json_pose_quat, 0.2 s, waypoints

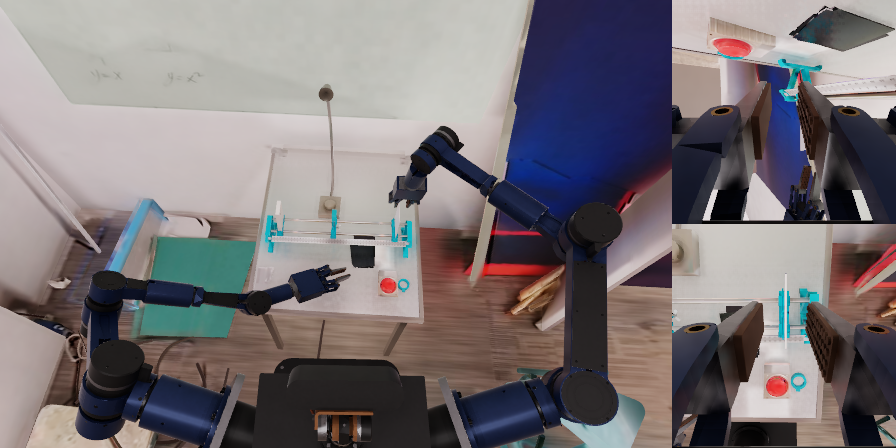R 600 -188 266, 27 -1 -96, -3 -100 0, 29. L 431 -13 102, 44 -82 -36, 88 47 0, 18. Camera -89 18 1334, 50 0 -87, 1 -100 1
{"right": {"position": [0.600, -0.188, 0.266], "rotation": [0.004, 0.991, -0.015, 0.135], "gripper": 0.029}, "left": {"position": [0.431, -0.013, 0.102], "rotation": [0.485, 0.423, 0.709, -0.290], "gripper": 0.018}}

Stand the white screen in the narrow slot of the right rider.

{"done": true}
